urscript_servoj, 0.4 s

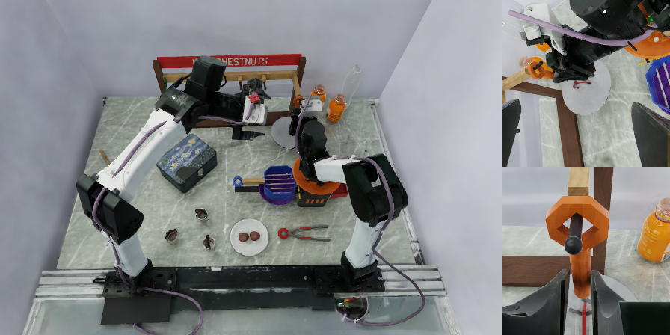R joints 19 106 51 54 17 0, 507 -176 183, 100 5 -1, 5 -100 0, 14. L joints -35 102 110 -41 45 62, 343 -45 356, 10 -92 -37, -81 14 -57, 88. Camera -175 17 953, 52 -4 -85, -2 -100 3
servoj([0.3400, 1.8553, 0.8931, 0.9504, 0.2914, 0.0038]) # right
rq_move(213) # right
servoj([-0.6025, 1.7766, 1.9267, -0.7199, 0.7919, 1.0746]) # left
rq_move(4) # left

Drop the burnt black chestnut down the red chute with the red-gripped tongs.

servoj([0.3657, 1.7469, 0.7845, 0.9613, 0.3182, -0.0021]) # right
rq_move(145) # right
rq_move(2) # left
